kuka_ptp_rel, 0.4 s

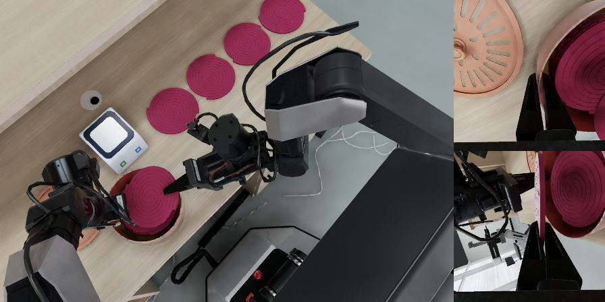R joints 39 134 -42 -76 15 71, 360 10 126, 50 76 -41, -23 -34 -91, 4. L joints -23 144 -111 35 4 13, 443 127 47, 12 -8 -99, -57 -82 0, 3. Camera 171 62 856, 21 -24 -95, -75 -66 0

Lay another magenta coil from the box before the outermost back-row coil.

R: PTP_REL {A1 -3.91, A2 -3.07, A3 7.60, A4 -3.54, A5 0.69, A6 0.24}
R: GRIP(1.2)
L: PTP_REL {A1 0.09, A2 -0.08, A3 0.19, A4 -0.11, A5 -0.03, A6 0.08}
L: GRIP(0.0)
